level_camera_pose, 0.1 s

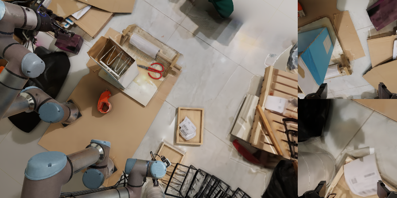R 34 1103 -369, -4 93 -37, -8 36 93, 87. L -376 777 404, 40 87 28, -59 0 81, 88. Camera 1204, 0 100 8, 100 0 0
R509776158496593463492536593087 L406694351540587528441500581088

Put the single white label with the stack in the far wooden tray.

R508778156498595469535530589088
